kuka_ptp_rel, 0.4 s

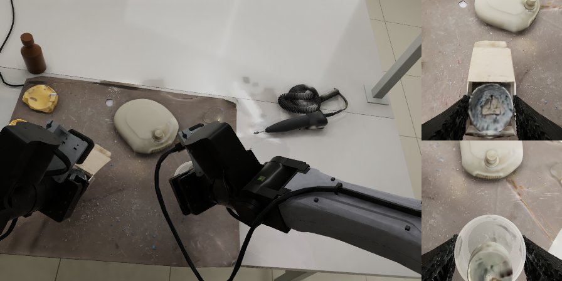R joints 43 86 44 -17 8 12, 272 -94 62, 47 24 -85, 46 -89 0, 71. L joints -36 79 36 -10 -3 -3, 274 118 66, 50 -32 -80, -54 -84 0, 51. Camera -6 6 699, 48 -19 -86, -9 -98 16

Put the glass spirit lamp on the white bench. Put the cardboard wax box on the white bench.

R: PTP_REL {A1 -0.11, A2 -0.19, A3 0.83, A4 -1.35, A5 0.00, A6 -0.10}
R: GRIP(61.1)
L: PTP_REL {A1 0.07, A2 0.29, A3 -0.09, A4 0.10, A5 -0.03, A6 0.09}
L: GRIP(49.3)
